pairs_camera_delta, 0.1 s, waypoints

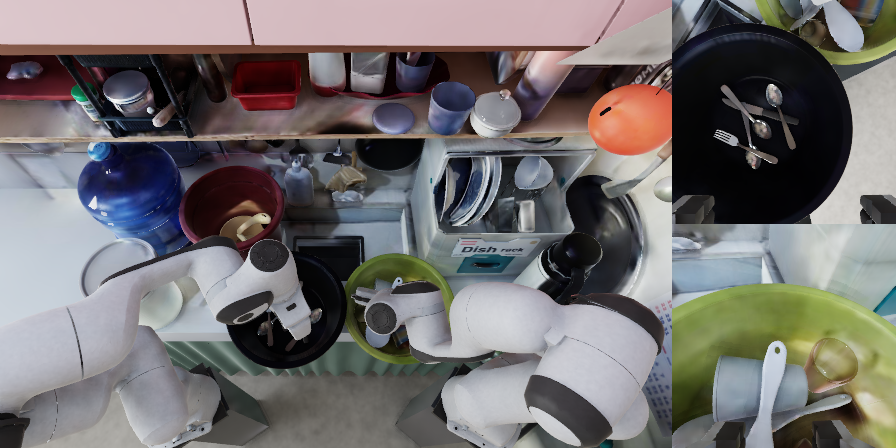R 165 212 1124, 24 3 97, 95 18 -24, 35. L -125 200 953, -2 51 86, 54 73 -42, 78. Camera 1233, 0 -51 -86

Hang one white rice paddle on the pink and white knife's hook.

R: position x=-13 y=+17 z=+15 rotation rx=+0.2 ry=-0.3 rz=+6.7 grip=+1
